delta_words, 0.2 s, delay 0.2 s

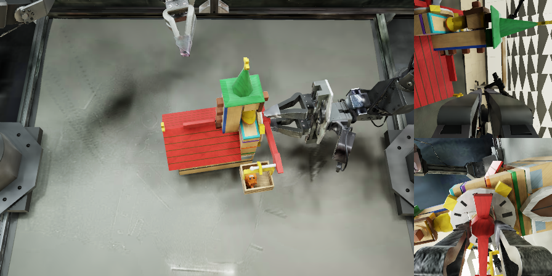R 121 711 336, -99 0 -15, 4 97 -26, 26. L -38 587 410, 22 27 -94, -5 -96 -29, 2. Camera 839, 0 92 38, 100 0 0

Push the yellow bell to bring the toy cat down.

R right 1 down 1 near 1 tipaway 1 close 26 L left 11 away 7 ccw 1 open 1
